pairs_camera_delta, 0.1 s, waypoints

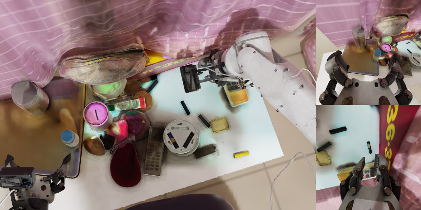R 135 -93 1283, -36 8 93, -23 -97 0, 26. L -270 114 1072, -3 -88 48, 100 -4 -1, 120. Camera 1288, 0 -21 -98

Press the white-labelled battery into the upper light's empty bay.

R: position x=-1 y=-1 z=+8 rotation rx=-0.3 ry=+1.2 rz=-4.1 grip=-1
